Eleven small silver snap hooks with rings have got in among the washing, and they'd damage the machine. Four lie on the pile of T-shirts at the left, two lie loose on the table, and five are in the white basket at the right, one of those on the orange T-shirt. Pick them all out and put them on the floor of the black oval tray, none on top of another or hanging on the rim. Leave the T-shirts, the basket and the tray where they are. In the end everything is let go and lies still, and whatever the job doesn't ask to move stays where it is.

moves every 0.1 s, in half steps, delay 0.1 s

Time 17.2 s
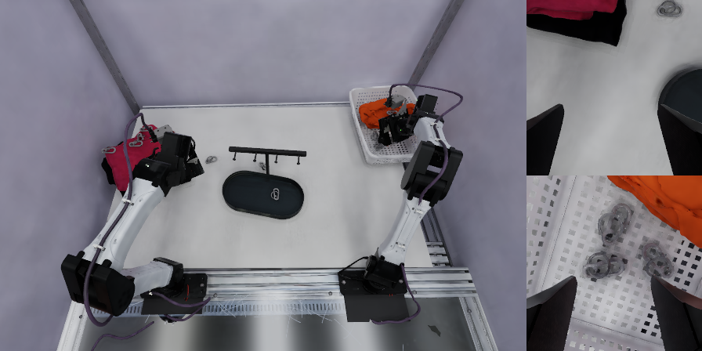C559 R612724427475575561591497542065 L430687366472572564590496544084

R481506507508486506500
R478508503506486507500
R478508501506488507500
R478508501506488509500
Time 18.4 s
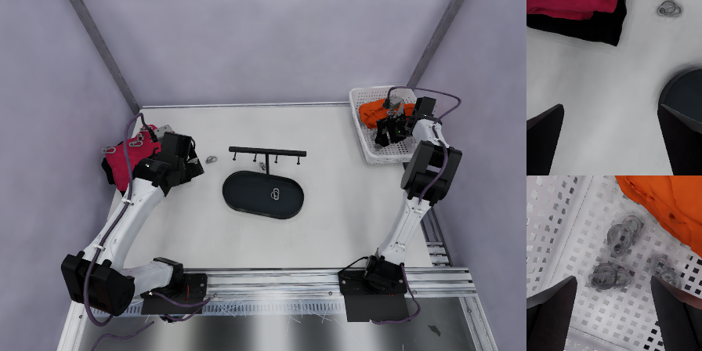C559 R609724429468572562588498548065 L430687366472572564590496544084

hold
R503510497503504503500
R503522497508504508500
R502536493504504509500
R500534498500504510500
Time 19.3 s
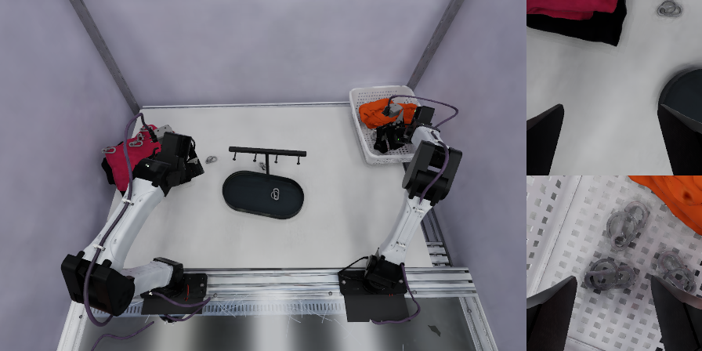C559 R610733427466571562588501547065 L430687366472572564590496544084

R494510501497504505500
R497502503
R496502501
R494502501
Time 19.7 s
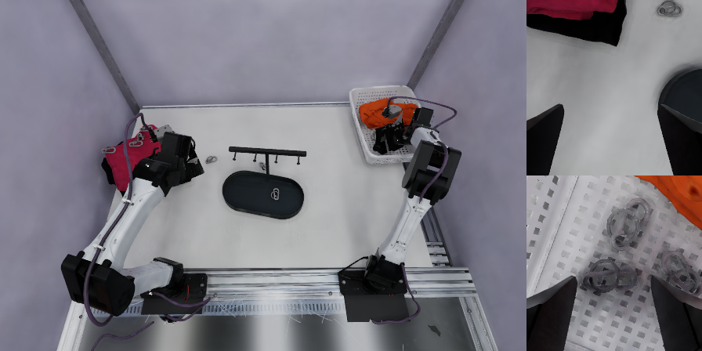C559 R610734427466571562588501547065 L430687366472572564590496544084

R494502501
R494502499
R496502501
R496502501
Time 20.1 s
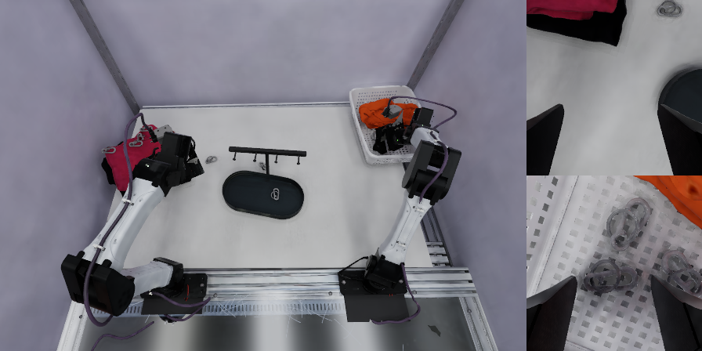C559 R609734427466571562589503545065 L430687366472572564590496544084

hold
hold
hold
hold
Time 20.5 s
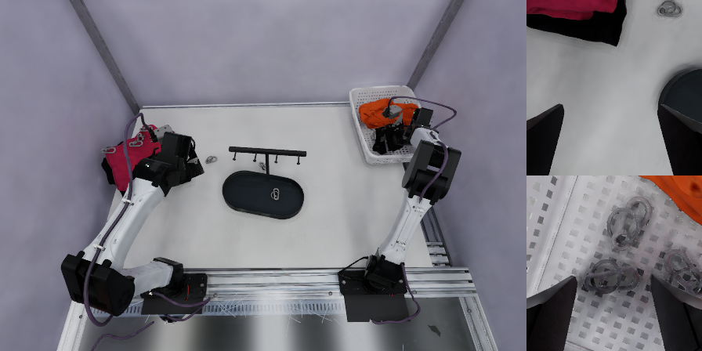C559 R609735427466571561589504545065 L430687366472572564590496544084

hold
hold
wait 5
R502498500500498500460
R500498500500498500460
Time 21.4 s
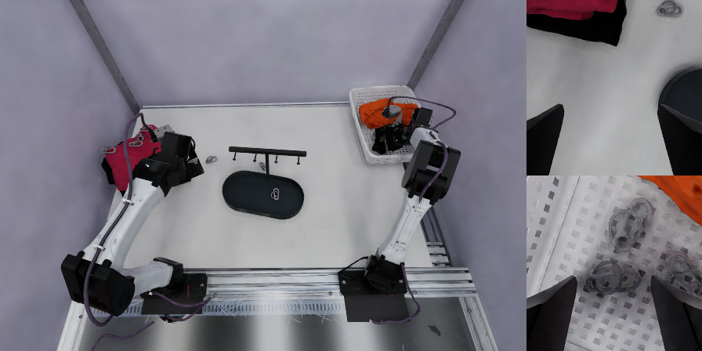C559 R609735427466571561589504545056 L430687366472572564590496544084

R500498500500498500460
R502498500500500500460
R502498500500500500460
R502498500500500500460
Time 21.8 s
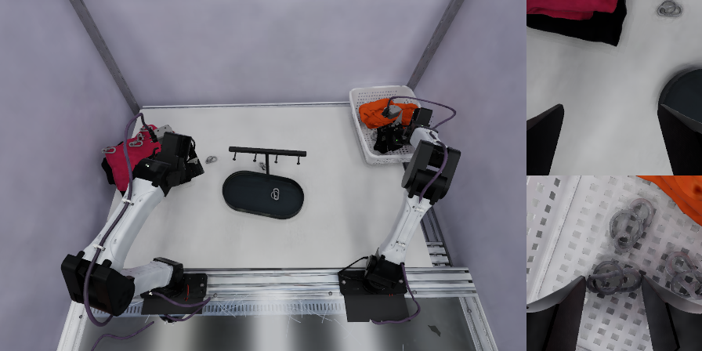C559 R609735427466571561589504545048 L430687366472572564590496544084

R502482501503500497490
R505468503507500496490
R506438501509500496490
R505408497513500495490
R501356496515502494490
R497308497519502495490
R478280495528506495490
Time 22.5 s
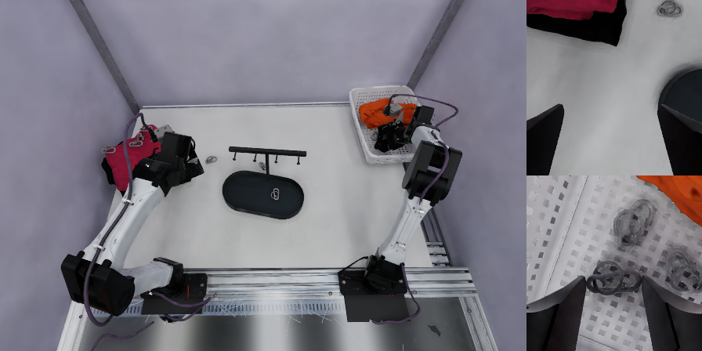C559 R608726426466570562589503546048 L430687366472572564590496544084

R458276490534510496490
R419328456529512499490
R393386431521514503490
R380454412513516503490
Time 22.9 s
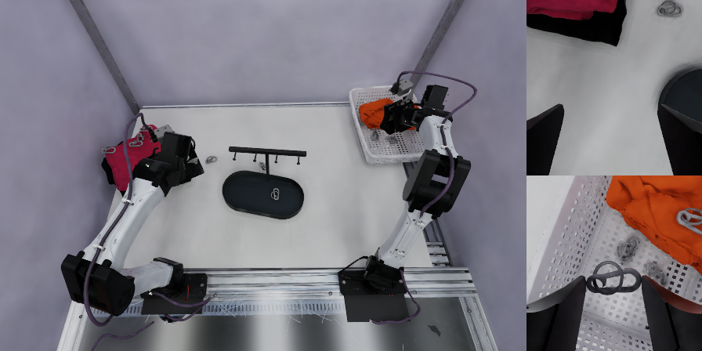C559 R599697422468560573589494545048 L430687366472572564590496544084

R386486412511520502490
R393498417512524499490
R396498420516528498490
R398494426522530497490
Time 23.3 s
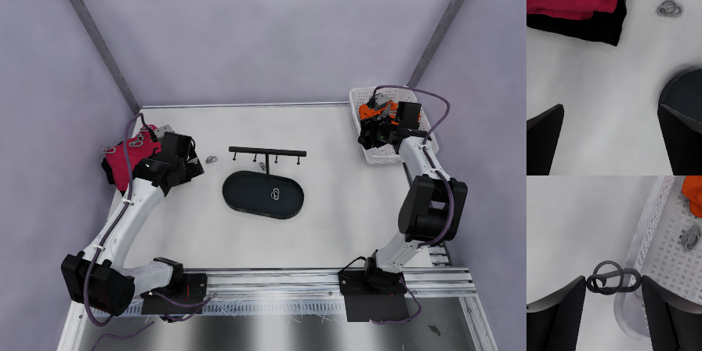C559 R576701405468561572590496543048 L430687366472572564590496544084

R398494428524530496490
R400496436526532498490
R403498439527534500490
R402500446530534505490
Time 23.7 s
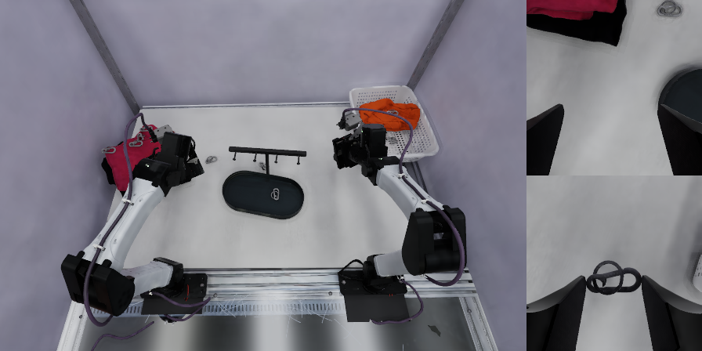C559 R554704390471558576590491542048 L430687366472572564590496544084

R399498448533534508490
R395498456534534514490
R392496462538534520490
R392514471533528519490
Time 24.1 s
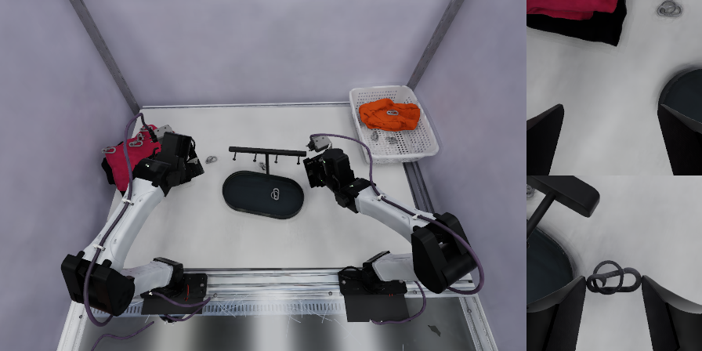C559 R531708378470551580591488541048 L430687366472572564590496544084

R393542477527524516490
R422574492514522505490
R450588506508520498490
R490572519505522495490
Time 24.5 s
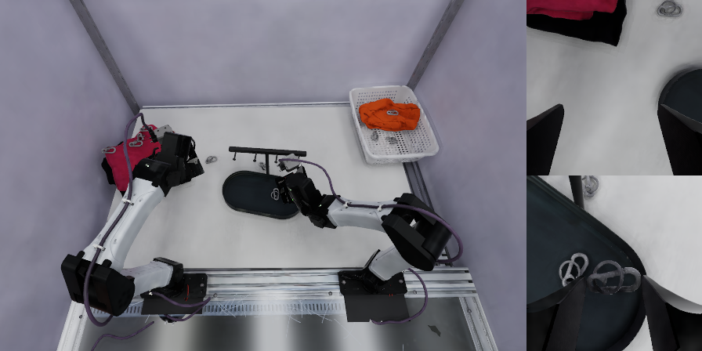C559 R513723372471551581590485542048 L430687366472572564590496544084

R510548522505522497490
R511512522509520502490
R509494520511518503490
R507484521512516505490
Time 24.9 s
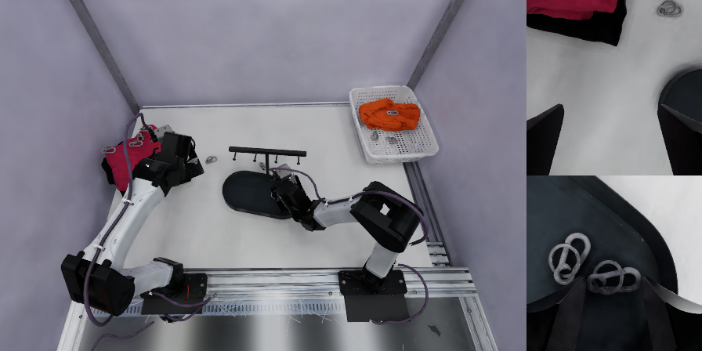C559 R514733372477556580590481540048 L430687366472572564590496544084

R507482519512514505490
R508482517512514505490
R508482517512514505490
R508482517512514505490
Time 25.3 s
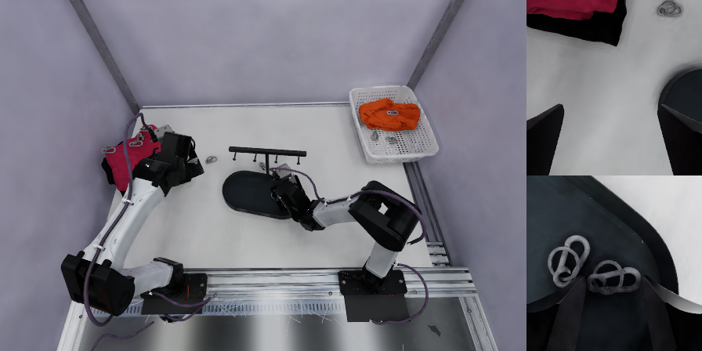C559 R514733372477555580590481539048 L430687366472572564590496544084

R508482517511514503490
R508482515509512504490
R507486511507510504490
R502488508505506503490
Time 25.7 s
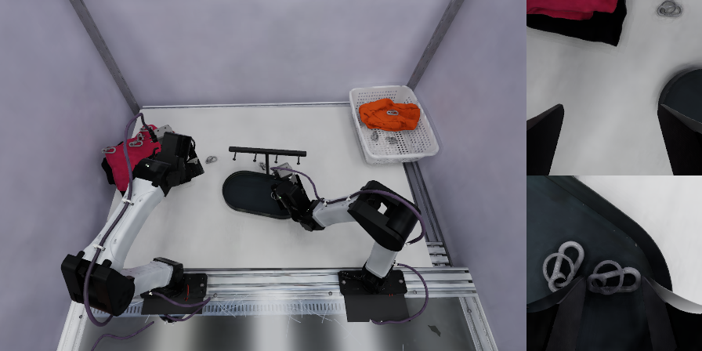C559 R515732374480552583592481534048 L430687366472572564590496544084

R501492504
R500496502
hold
hold
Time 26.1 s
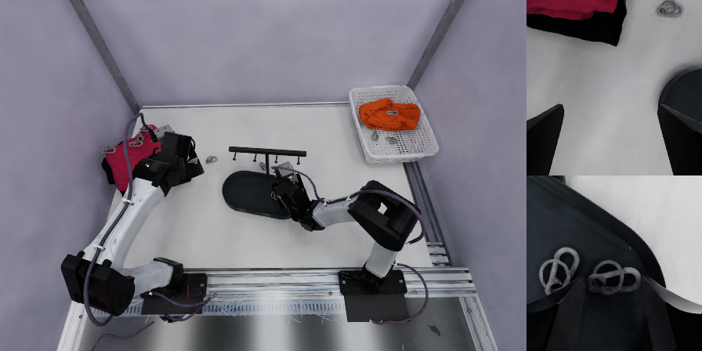C559 R516731374481551584593481532048 L430687366472572564590496544084

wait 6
R500510498498498499490
R501520496497498495490
R501520496497498495514
R501520496497498495508
R501516496497498497507
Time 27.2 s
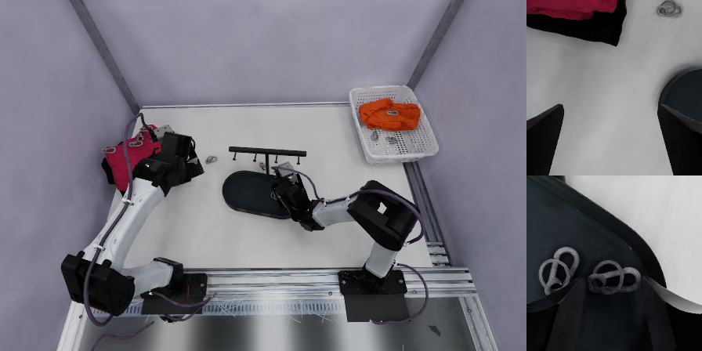C559 R516732374482552584593481532058 L430687366472572564590496544084

R501514498
R501512498
R501510498
R501506498
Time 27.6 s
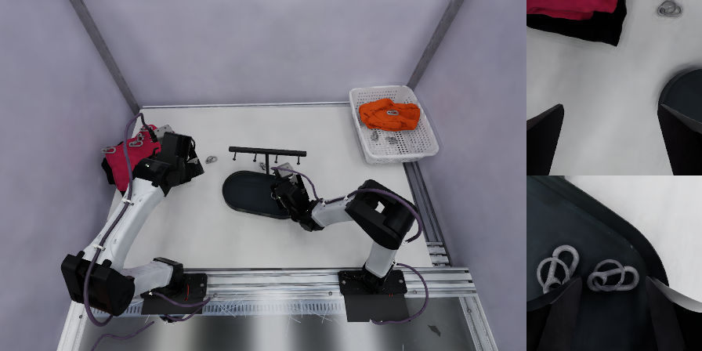C559 R515733374482552584593480532056 L430687366472572564590496544084

R498490499500498502500
R496476501503498503500
R502452491505500505500
R507428480506500509500
R539404472506500509500
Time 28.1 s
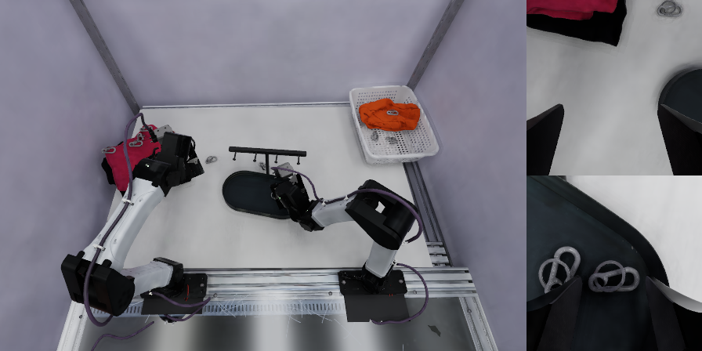C559 R515730374480550584593482533056 L430687366472572564590496544084

R574396468504502507500
R619432492496506501500
R648472517488510495500
R659508546481514488500
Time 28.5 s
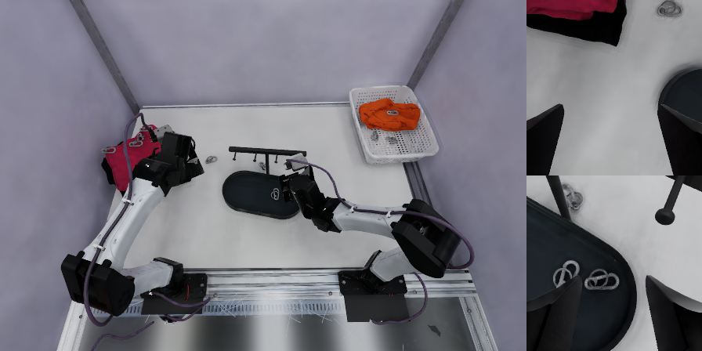C559 R525709375478541589595490528056 L430687366472572564590496544084

R650524550476512485500
R632516552475510490500
R617492560479508497500
R609466574482508502500
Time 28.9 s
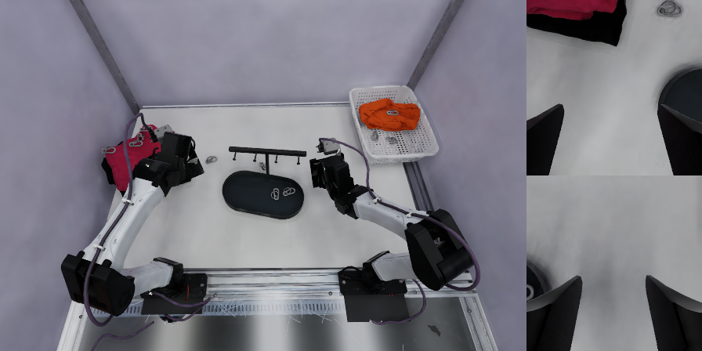C559 R550711386492550586598488516056 L430687366472572564590496544084

R604462580483508504500
R603472578481510505500
R602480574479510505500
R605482575479512507500
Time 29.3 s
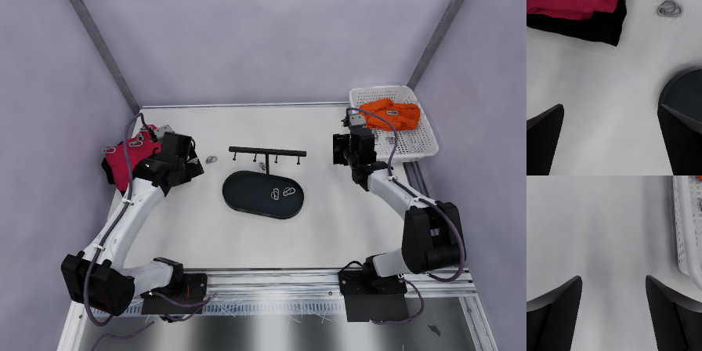C559 R568703402499553585600492505056 L430687366472572564590496544084

R603480578479512507500
R605482586482512509500
R604488590484512510500
R605504594486512510500
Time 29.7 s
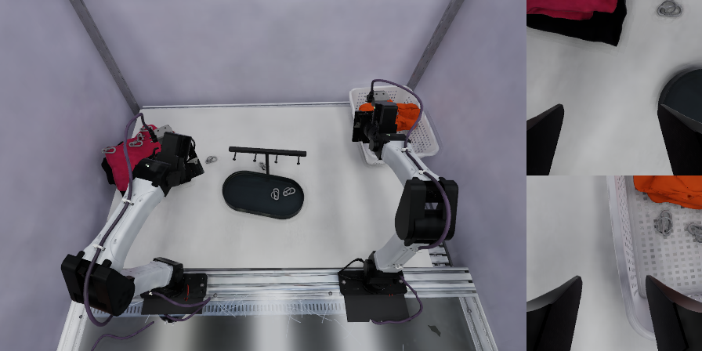C559 R585697419505557582600496496056 L430687366472572564590496544084

R602520597490514509500
R592552591490512509500
R582576585491510506500
R558596562489508507500
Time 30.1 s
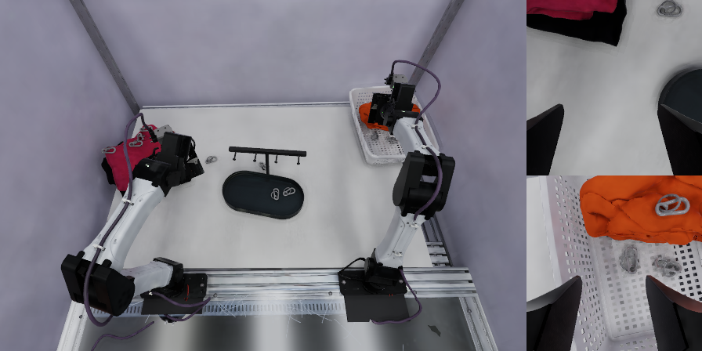C559 R602703436511559580599499487056 L430687366472572564590496544084

R542602545489506507500
R525586525491502506500
R517562520
R514534515503502503500
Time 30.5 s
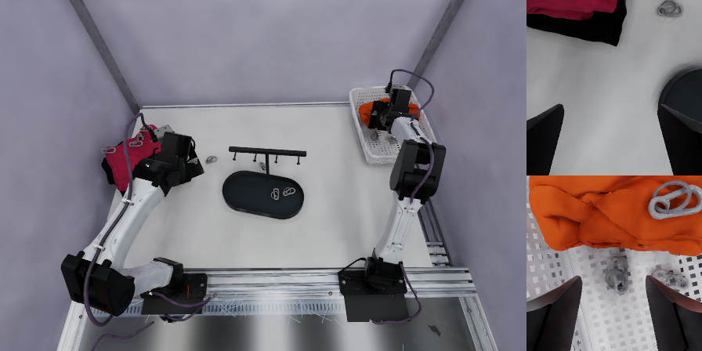C559 R606722440511567573599500486056 L430687366472572564590496544084

R512516514504502501500
R511504510
R510500506
R509496504
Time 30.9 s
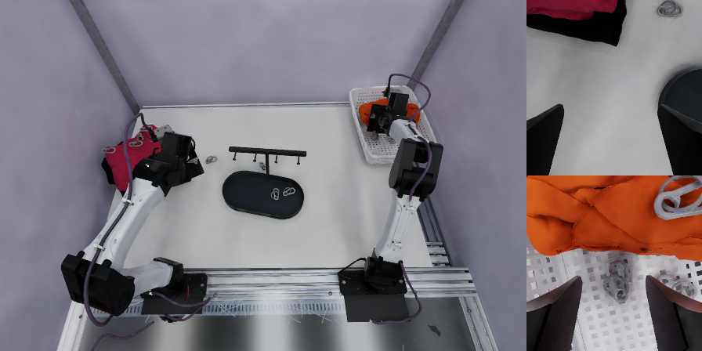C559 R606725441510567573599500486056 L430687366472572564590496544084

R509492504
R509492504
R509492504
R507494504
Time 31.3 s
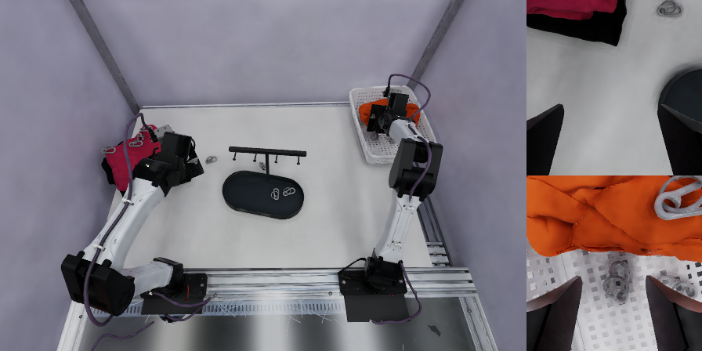C559 R606725442511567574599500486056 L430687366472572564590496544084

R505494503
R503494503
R502496501
hold
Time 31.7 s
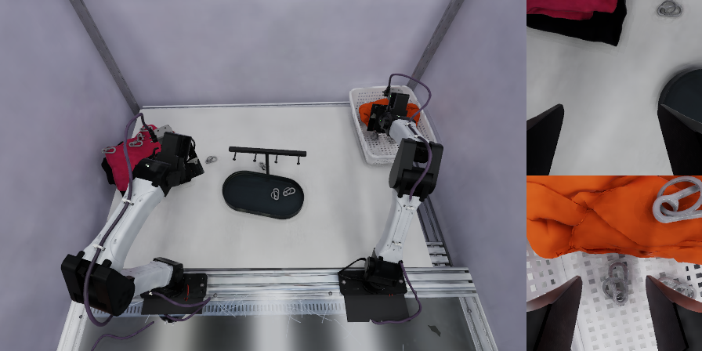C559 R607724442510566574599501486056 L430687366472572564590496544084

hold
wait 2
R501512498506502501500
R503524495512502499500
R502542491506502501500
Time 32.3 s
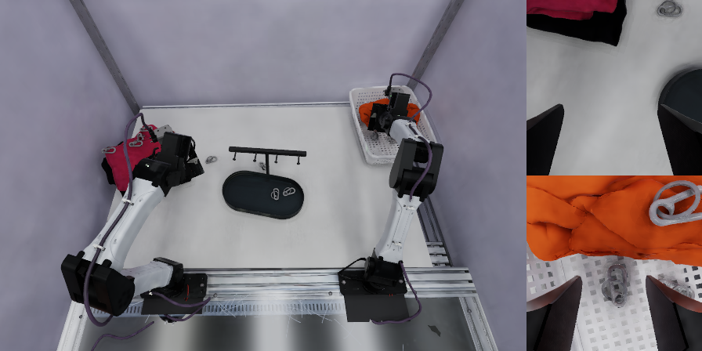C559 R607724443511563577599501485056 L430687366472572564590496544084

R498558484497502503500
R498546490
R498548490494500501500
R496550484490500502500
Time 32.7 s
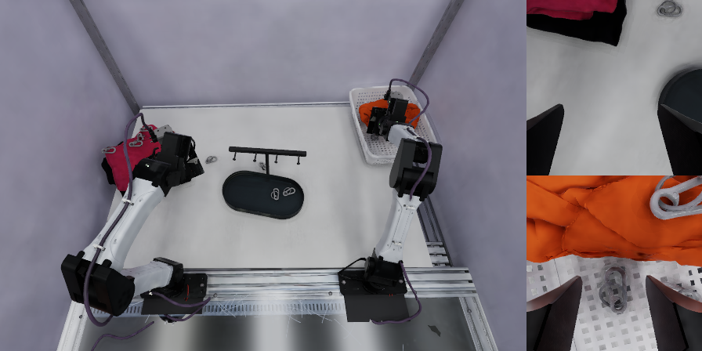C559 R608729443511563577599502484056 L430687366472572564590496544084

R495548481490500502500
R495540481490500502500
R496532483492500502500
R496530483492500502500
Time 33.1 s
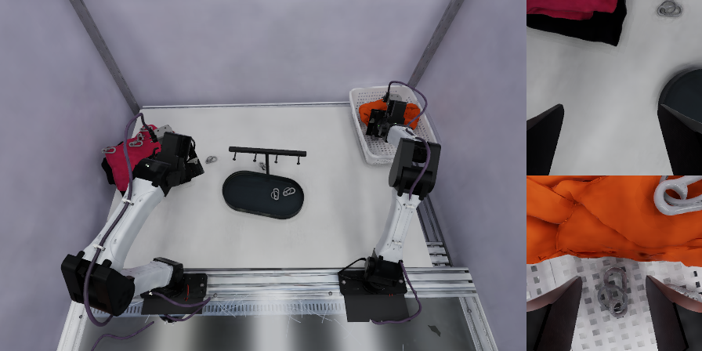C559 R607731443511564576599502484056 L430687366472572564590496544084

R496530483492500502500
R496530483492500502500
R496530483492500502500
R496528483492500502500
R497522486494500501500
R498512492
R499502496
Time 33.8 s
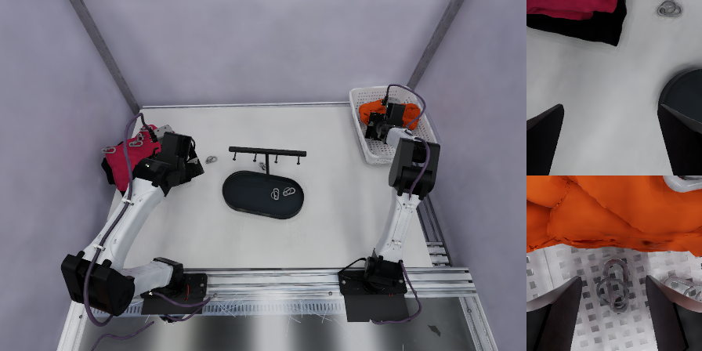C559 R607735441511566574599502484056 L430687366472572564590496544084

hold
hold
R500498498500500500460
R500500498500500500460
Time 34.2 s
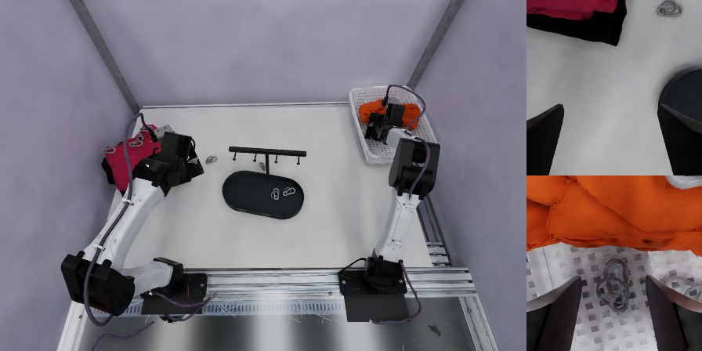C559 R607735441511566575599502484046 L430687366472572564590496544084

R500500498498500500460
R500500498498500500472
R499500496498500500472
R500500498498500500472
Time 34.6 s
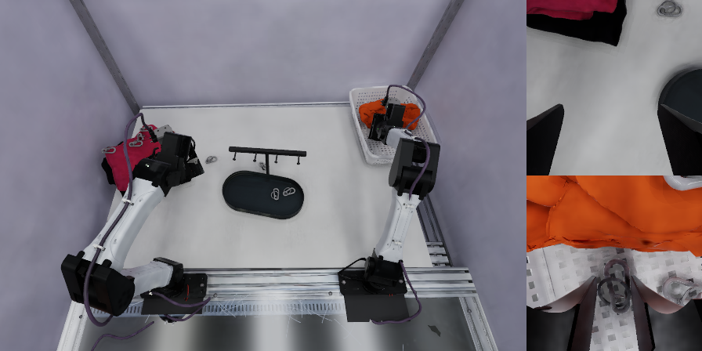C559 R607735441511565575599502484028 L430687366472572564590496544084

R500486492500500500490
R498470484504500499490
R495444472506498499490
R491416461507498496490
R480378451503492497490
R470342444501486496490
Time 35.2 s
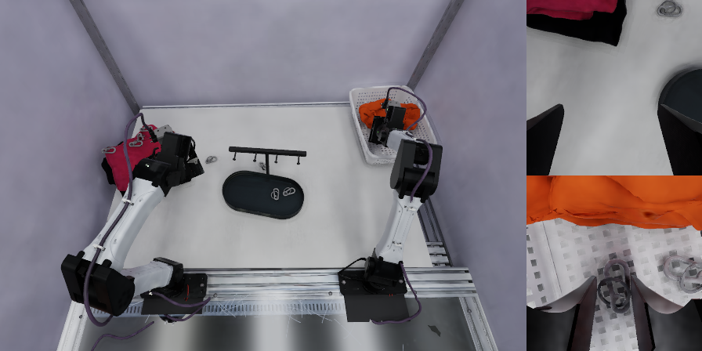C559 R606732434510568573599502484028 L430687366472572564590496544084

R450328428495474495490
R430338408486462493490
R405370398481452490490
R384396396478444487490
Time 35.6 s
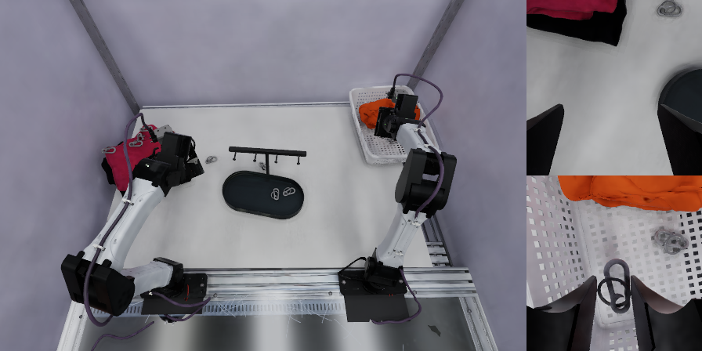C559 R600708423503570571600501494028 L430687366472572564590496544084

R369420400484438483490
R364434399489436482490
R366452397496434483490
R367472392496436483490
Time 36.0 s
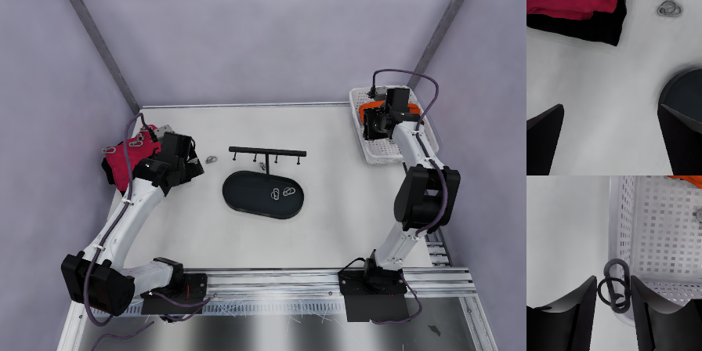C559 R580698409488575565597496522028 L430687366472572564590496544084

R367490394500436484490
R366500399504438483490
R365508401508438484490
R366508407511440485490
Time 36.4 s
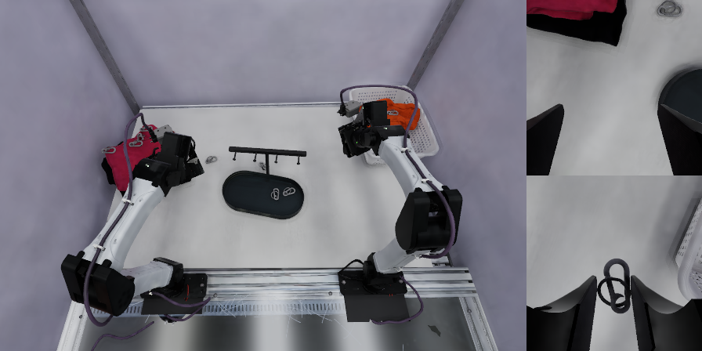C559 R559700391474579556586492551028 L430687366472572564590496544084

R369508417518446488490
R369508429522450489490
R366510440527454491490
R364510451530458495490
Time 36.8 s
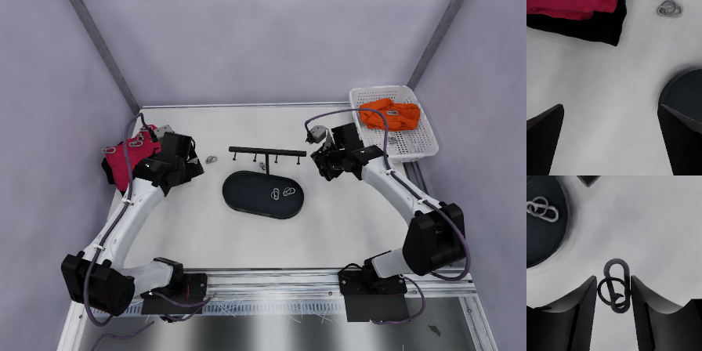C559 R538706374463580547567488573028 L430687366472572564590496544084

R370536466526466496490
R377558476519472495490
R408582496510484491490
R434604506499492488490
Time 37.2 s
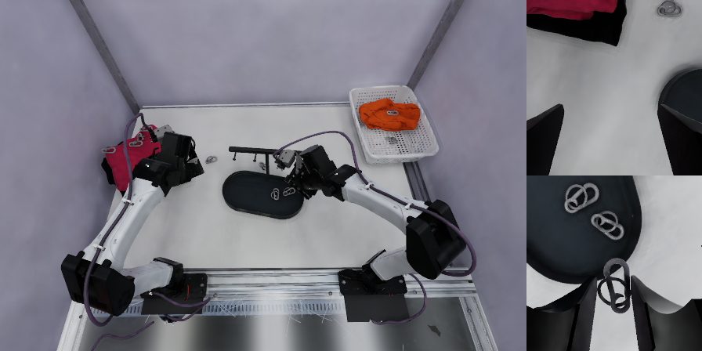C559 R520716365457580542549482585028 L430687366472572564590496544084

R467590510497500486490
R484568510495502489490
R490538509501502494490
R492522508501502496490
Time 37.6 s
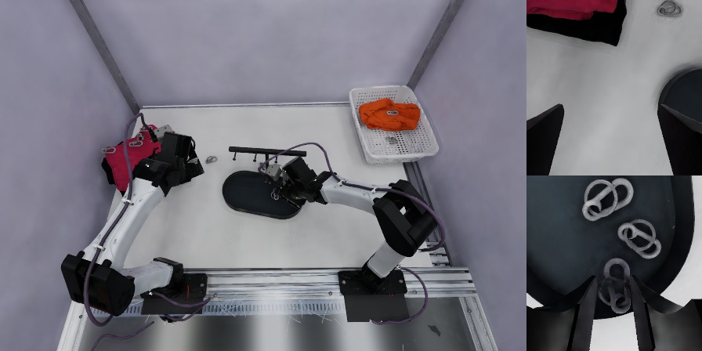C559 R518731364464586535547484587028 L430687366472572564590496544084

R490508509
R490502509
R488496509506500501490
R488494509506500501490
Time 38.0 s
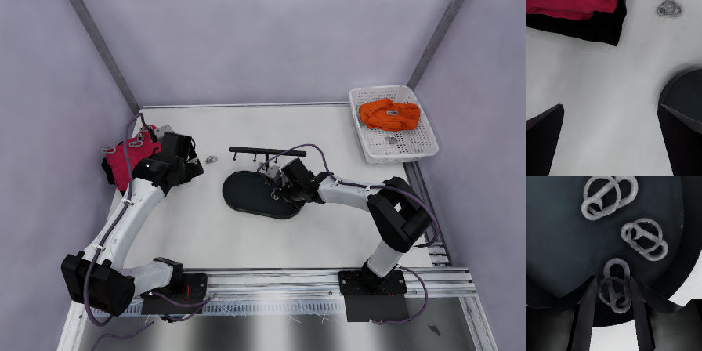C559 R519733364465587534548485587028 L430687366472572564590496544084

R488494509506500501490
R488494509506500501490
R488494509506500501490
R490494511507500502490
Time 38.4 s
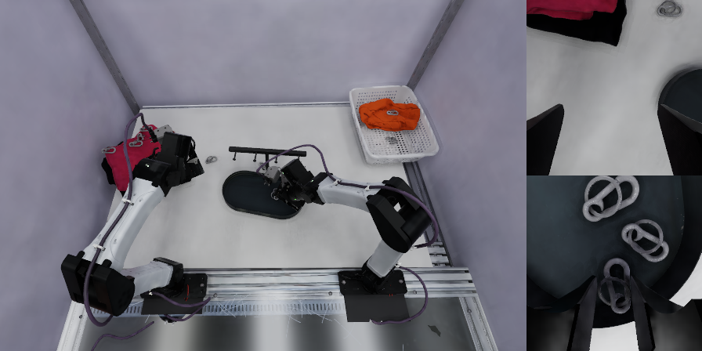C559 R518733364466587535547484587028 L430687366472572564590496544084

R494492510
R496492507
R499496504
hold
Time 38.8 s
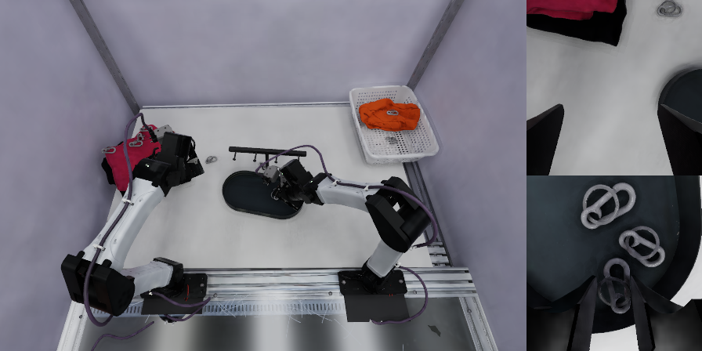C559 R517733365465586537548482586028 L430687366472572564590496544084

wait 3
R501508498497500497490
R503518495495500495490
R505518495495500495514
R503516497495500495508
R501510498497500497507
